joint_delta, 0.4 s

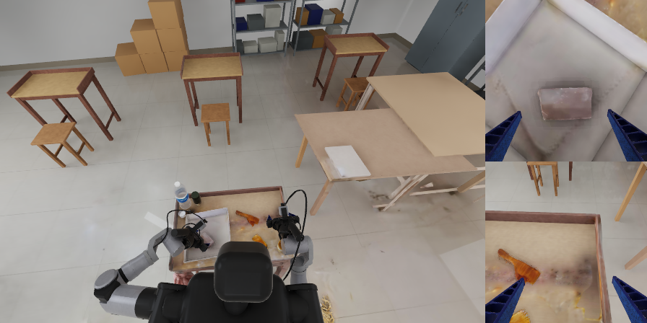R joints -11 -9 -6 -139 -15 87 -92, 438 -210 210, 80 15 -58, 18 -98 0, 103. L joints -14 70 -28 -123 58 53 87, 352 215 89, 38 -37 -85, -69 -72 0, 103. Camera -55 -30 1303, 62 2 -78, 1 -100 -1

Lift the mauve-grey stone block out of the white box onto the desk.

R528391479511358500479500 L484432453574455480528500
